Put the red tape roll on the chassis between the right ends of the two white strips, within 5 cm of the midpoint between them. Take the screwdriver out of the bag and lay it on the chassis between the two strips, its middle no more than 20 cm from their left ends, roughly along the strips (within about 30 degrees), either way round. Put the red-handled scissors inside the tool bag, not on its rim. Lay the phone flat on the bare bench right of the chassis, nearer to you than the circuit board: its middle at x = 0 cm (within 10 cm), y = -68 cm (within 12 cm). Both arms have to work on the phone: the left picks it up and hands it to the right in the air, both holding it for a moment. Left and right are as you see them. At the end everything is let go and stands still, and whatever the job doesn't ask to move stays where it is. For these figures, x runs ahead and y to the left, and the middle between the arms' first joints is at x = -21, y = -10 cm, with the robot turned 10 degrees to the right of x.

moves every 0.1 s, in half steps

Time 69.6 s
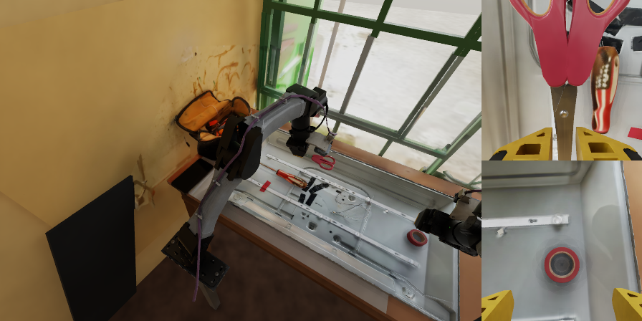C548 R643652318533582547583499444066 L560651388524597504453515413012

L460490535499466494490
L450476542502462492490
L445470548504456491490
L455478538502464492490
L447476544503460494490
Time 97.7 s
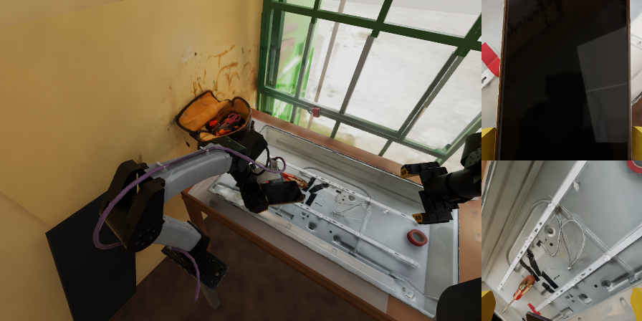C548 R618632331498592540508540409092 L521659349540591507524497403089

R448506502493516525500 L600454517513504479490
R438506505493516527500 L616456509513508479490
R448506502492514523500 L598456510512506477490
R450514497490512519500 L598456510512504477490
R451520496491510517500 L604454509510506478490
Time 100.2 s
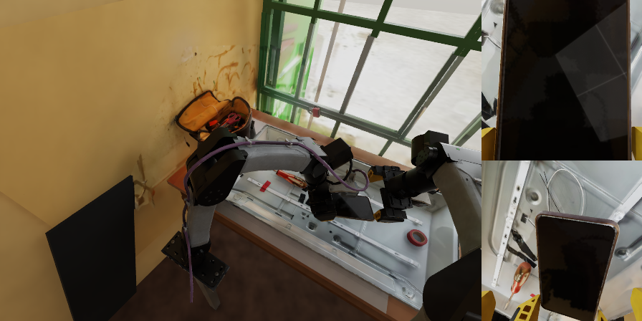C548 R600643336487595529494529404092 L572658342543590497494500400089

R499520494490502499500 L533462497500500484490
R499516494490502499500 L531462498500500484490
R499516494490502499500 L530464496500500484490
R499516494491502501500 L530464496500500484490
R500516493491502501500 L530464496500500484490
R500516493491502501500 L530464496500500484490
R500516493491502501500 L530464496500500484490
R500516493491502501500 L529466497500500484490
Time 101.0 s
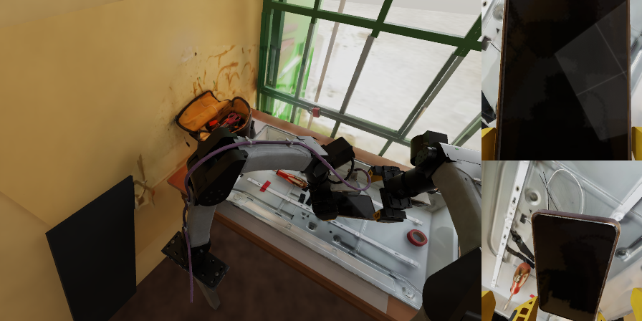C548 R600643336487595529494528404092 L574657342545589497494500400089

R499516494491502501500 L524472498499500487490
R499516494491502501500 L520478498500500488490
R499514494491502501500 L515482498499500491490
R499508494493502500500 L515482498499500491490
R499508494493502500500 L515482498499500491490
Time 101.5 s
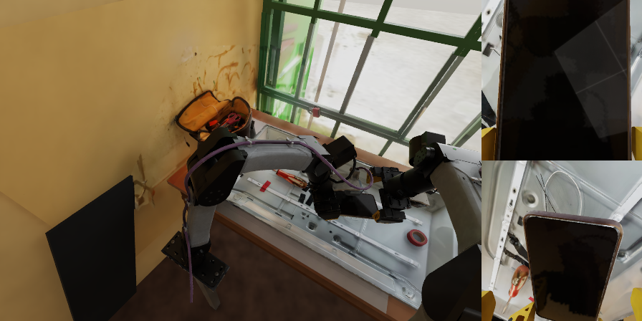C548 R600644336487595527493527404092 L575656341546589498494500400089

R499506494 L513484499499500491490
R497506495 L513486499499500491490
R497504495 L512486497499500491490
R497504495 L512486497499500491490
R497504495 L512486497499500491490
R497504495 L512486497499500491490
R497504495 L513486499499500491490
R497504495 L511486498499502491490
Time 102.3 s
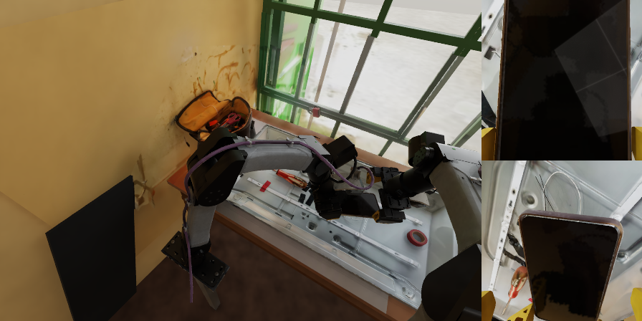C548 R600645336487595527493526404092 L575655341547588498494500400089

R498504497 L506488499499502494490
R500502496 L504490500
R500500496 L504490500
R500496496 L503490501
R501496497 L503492501
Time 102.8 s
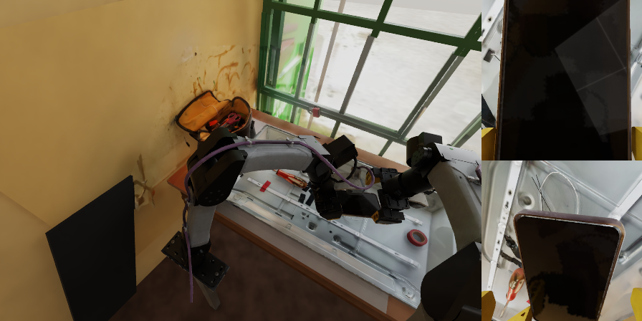C548 R600646336487596525492525403092 L576655341548588497494500400089

R499496498 L503492501
R499504498 L503492501
R499514498499502503500 L503492501
R497526499 L503492501
R496540498496504505500 L503492501
R495550499494504506500 L503492501
R496546505496504505500 L501492502
R497538506 L501494502
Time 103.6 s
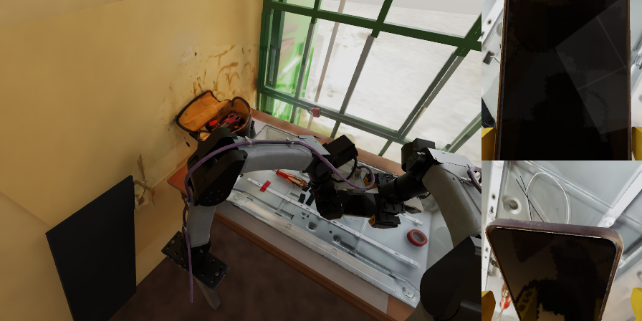C548 R600651335486597522490520403092 L576655341549587496494500400089

R498528513495500503500 L499494503
R497520515490500503500 L499494503
R498516517490500503500 L499494503
R500508512488500503500 L499494503
R499504498480500502500 L499494503
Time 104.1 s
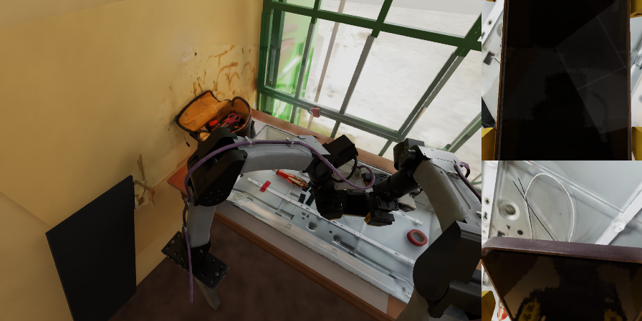C548 R600656338485598516490515402092 L577654341549587497494500400089

R499504498476500502500 L498494501
R496506498474500503500 L497496499
R496506493479500503500 L496496498
R497504490483500503500 L497496495
R497500490489500502500 L497496495
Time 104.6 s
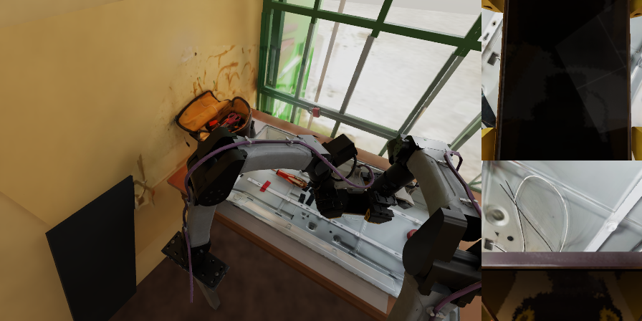C548 R600657339484599504490502401092 L577654342550587497494500400089

R497498490494500501500 L497496495
R498498492 L497496495
R498498492 L497496495
R498498492 L497496495
R498498492 L497496495
R497498490 L497496495
R498498492 L497496495
R496498493 L498496497
R497498495 L498496497
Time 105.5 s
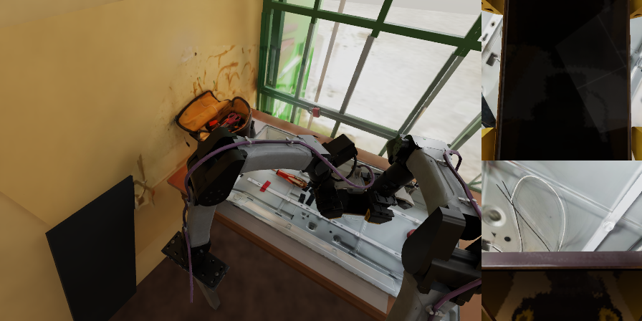C548 R600657339483599502490501401092 L577654342550587497494500400089

R497498495 L496496498
R497498495 L496496498
R497498495 L496496498
R497498495 L496496498
R497498495 L496496498
R498498497 L497498499
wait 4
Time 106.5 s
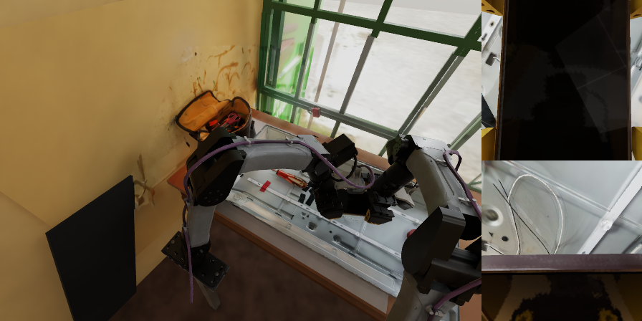C548 R600657338483599502490500401092 L577654341550587497494500400089

R499498498498500501460
R500498500500500500460
R499498503501500502460
R499500503501500502460
R499500503501500502460
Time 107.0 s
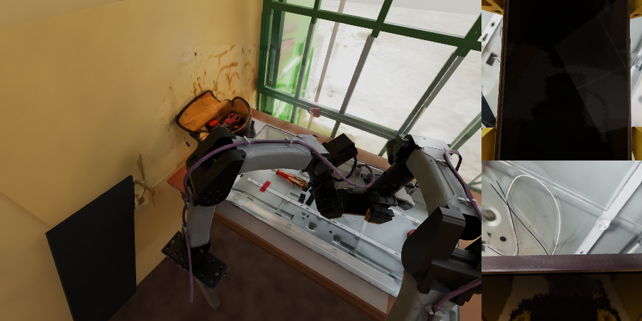C548 R600657338483599501490499401087 L577654341550587497494500400089

hold
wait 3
L500502500501500502514
hold
hold
L497506499
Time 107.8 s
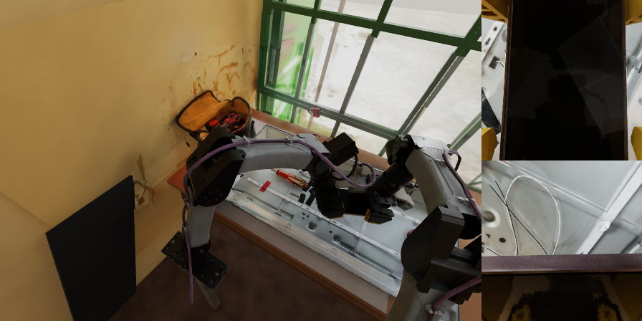C548 R600657338483599500490499401087 L577653341551586497493501400092

L495510499
R501496502 L495510499
R501496502 L496510500
R501496502 L496510500
R501496502 L485498502
L473488502
R520496486502492499490 L450470506
R540498473501484497490 L428460507498498504500
R540498470501484497490 L431472505496498505500
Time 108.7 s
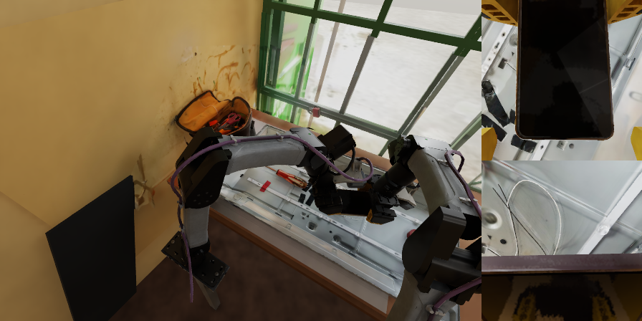C548 R601657338483599501492499400088 L574646341553585498492502400092

R556498454500478496490 L421486506496498509500
R561498442499472494490 L413506501493500516500
R567498432498466492490 L402514501490500519500
R575490429501464490490 L404512502492498518500
R577480428503462489490 L409510499491500517500
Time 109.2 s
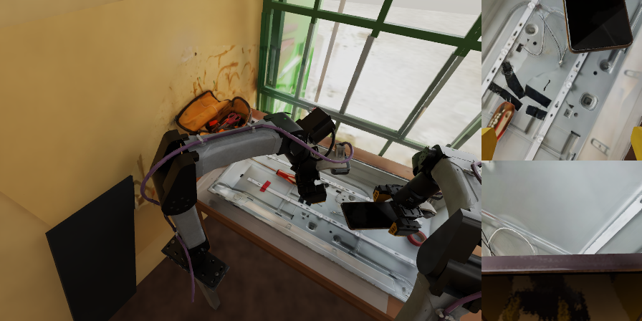C548 R615660329484599497505498400088 L561635344556583500493505400092

R576476431505460488490 L416512495491500517500
R573478430505460488490 L432522493489500518500
R572482429503460489490 L445530492489500518500
R570484430500458488490 L454536492489500518500
R571484431502458487490 L464538493488500516500
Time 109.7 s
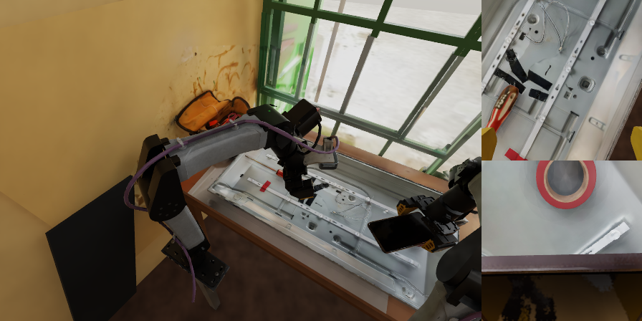C548 R629659319487599497522500402088 L553631344556583500493505400092

R571484431500458488490 L469538495490498515500
R571482431500458488490 L475538493490498515500
R574482432502458487490 L478538494490498515500
R575482434501458486490 L478538494492498514500
R577482437501458486490 L479538496491498512500
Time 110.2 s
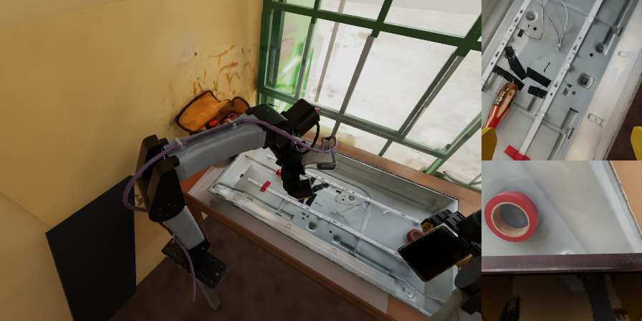C548 R645659306490599496542500409088 L552631344555584499492504400092

R580484443501458486490 L479536496491498512500
R584486445501458486490 L481536495491496512500
R585492444499460487490 L481536495491496512500
R584512442497460490490 L481536495491496512500
R583526443493458492490 L481536495491496512500
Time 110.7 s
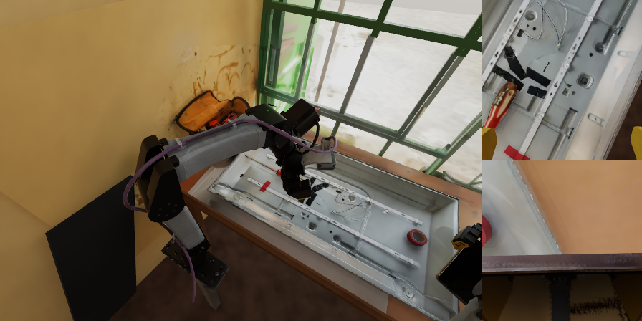C548 R660657295496600498559500419088 L552631344555584499492504400092

R581532444493458495490 L481536495491496512500
R581538449493458495490 L482536497491496512500
R581544451493460495490 L483530498493496511500
R576548452491462496490 L488520500493496508500
R569560456490464499490 L491516501495498507500
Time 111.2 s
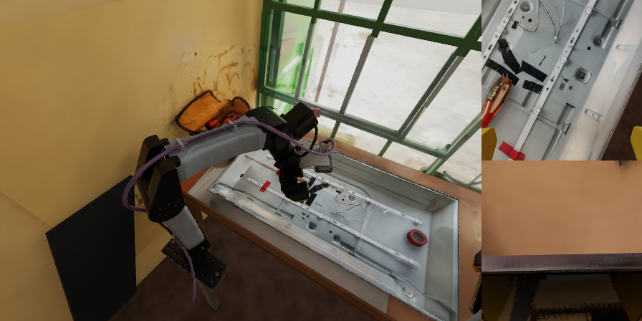C548 R673666285495600494574500432088 L550634343552585498492502400092

R562566460489468502490 L493516500495498507500
R552564466489472502490 L494514501496498505500
R537560476491478501490 L494514501496498505500
R523552484492486502490 L494514501496498505500
R517544490494490501490 L494514501496498505500
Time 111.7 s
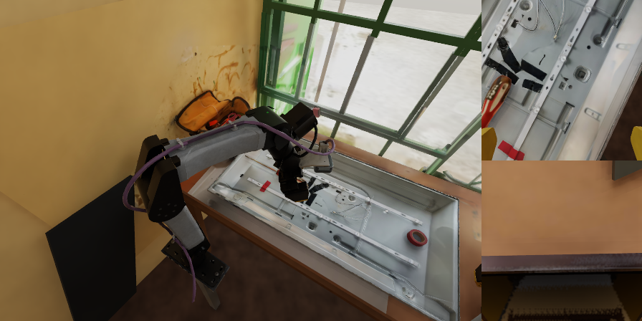C548 R679676281491599491581502441088 L550634343552585498492502400092

R516540491494494501490 L496514500496498505500
R513530490495494499490 L496514500496498505500
R513524490495496496490 L496514500496498505500
R513522490495496496490 L496512500496498505500
R510526490494496497490 L496512500496498505500
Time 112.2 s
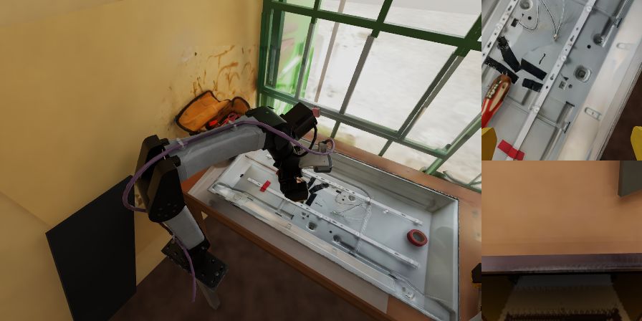C548 R680681282490599491582502442088 L550634344552585497492502400092

R505532488493496500490 L497512499496498505500
R504534486493496500490 L497512499
R501534486493496500490 L497512499
R498536485494496501490 L497512499
R498532485492496502490 L497512499
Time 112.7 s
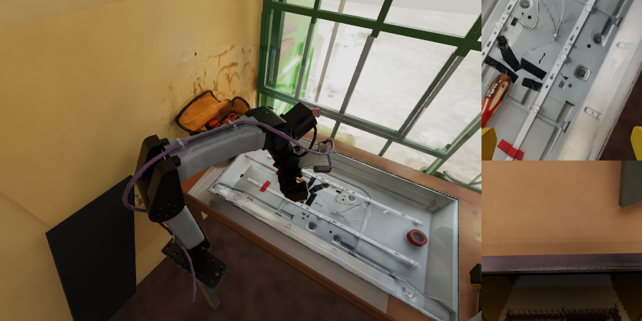C548 R681683282491599491582502443088 L550634344552586497492502400092

R498526485494498501490 L497510499
R498524485494498501490 L499510498
R498522485494498501490 L500508500
R497520483492498502490 L500508500
R496520484492498502490 L500508500
R496520484492498502490 L500508500
R496520484492498502490 L500508500
R496520484492498502490 L501508502
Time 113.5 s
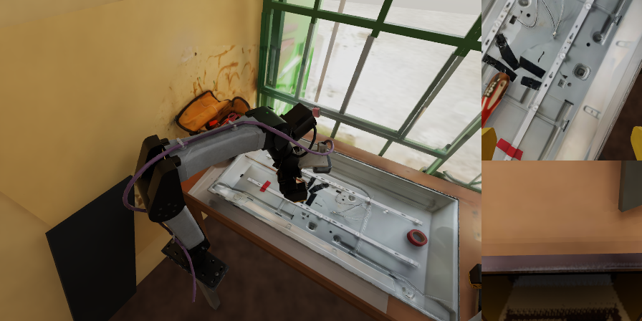C548 R681684282492599491582501443088 L549634343551586497492501400092

R497520483492498502490 L500508500
R497518486494498501490 L501506502
R498516489 L503506501
R499510491 L503506501
R499510491 L503506501
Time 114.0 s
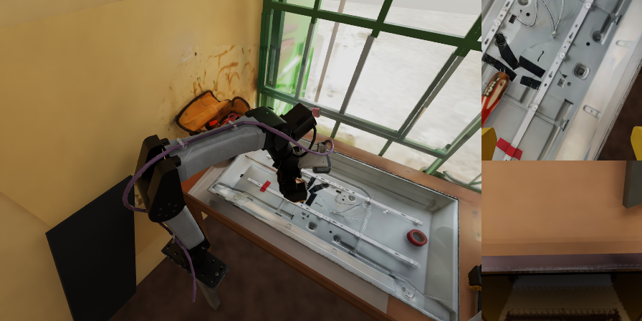C548 R681685281492599489582501443088 L549635343551586497493501400092

R498510492 L503506501
R498510492 L503506501
R498510492 L503506501
R498510492 L503506501
R498510492 L503504501
R498510492
R498510492
R498510492
R497510495
R497504495
R497498495
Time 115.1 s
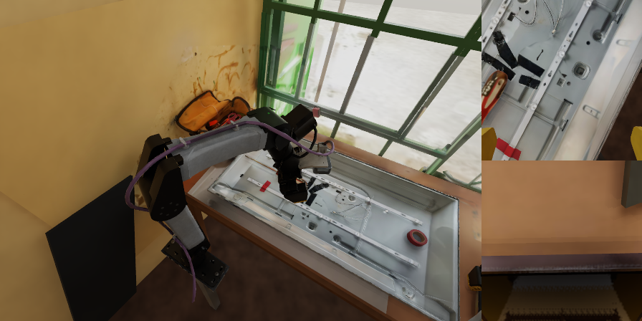C548 R681685281492599488582500443088 L549636344550587496493500400092

R497498495498498501514
R496500493498498501506
R497500495498498501506
R497500495
R497500495
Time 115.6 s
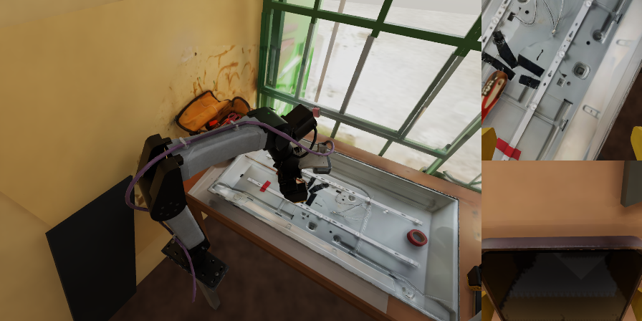C548 R681685281492599488583500444092 L549636344550587496493500400092

R497500495
R497500495
R497500495
R498480497
R496460498
R493422500502502496500
R493384504506502490500
R488358507510502481500
R484336509514502471500
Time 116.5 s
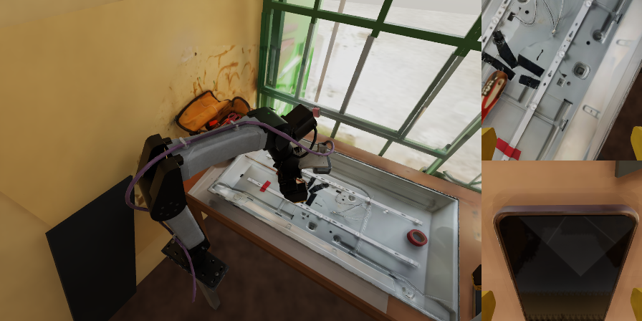C548 R680676280493599488583499444092 L549636344550587496493500400092

R485352511514502471500
R482390508510502478500
R485442506506504490500
R486478508
R492484509
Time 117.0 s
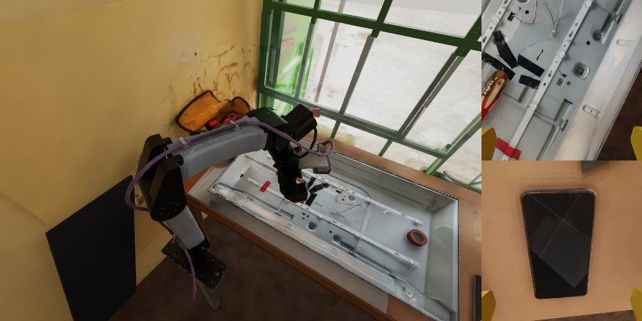C548 R679661280504600493582493444092 L549636344550587496493500400092

R492484509
R492484509
R492484509
R492482509
R493482511
R493482508
R493482508
R495482507
R495482507
R495482507
R495482507
R495482507
R495482507
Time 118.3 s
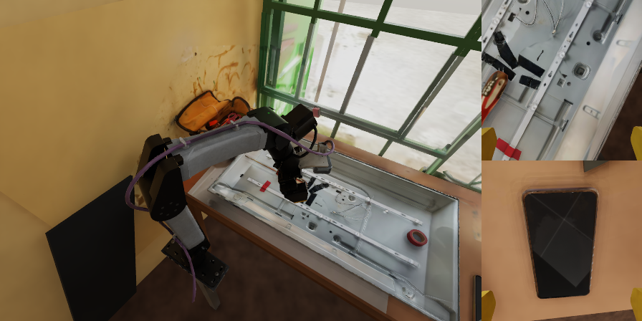C548 R678661280503600492582493443092 L549635344550586496493500400092

R497482506
R499484505
R500484504
R502484503
R502484503
R502484503
R502484503
R502484503
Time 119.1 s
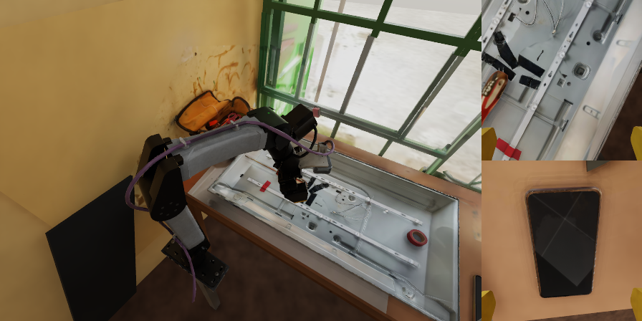C548 R678660280503600492581493442092 L549635344550586496493500400092

R502484503
R502488503
R502494503
R504498502
R504498502
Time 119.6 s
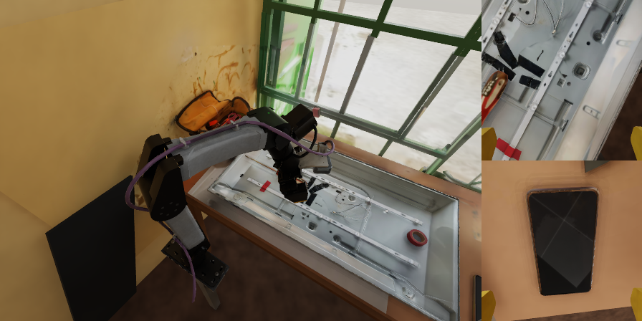C548 R677659280504600493581492442092 L549635344550586496493500400092

R504498502
R504498502
R504498502
R504498502
R503498501
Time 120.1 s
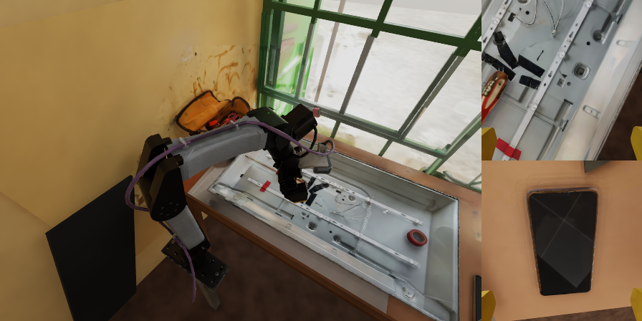C548 R678659281504600493581492442092 L549635344550586496493500400092

hold
hold
hold
hold
hold
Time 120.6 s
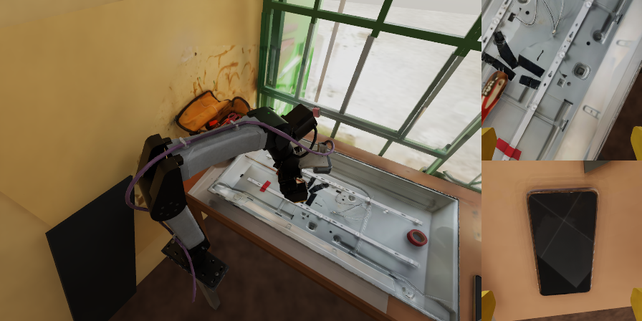C548 R678659281504600493581492442092 L549635344550586496493500400092

done
